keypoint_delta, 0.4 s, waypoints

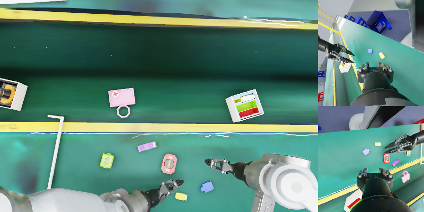R 228 775 -84, -29 96 5, -93 -29 23, 58. L 112 808 -158, 67 74 11, -55 59 -59, 41. Camera 868, 6 99 13, 100 -6 0

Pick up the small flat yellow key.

R500500500504501499496499501 L509493512473514494508504426
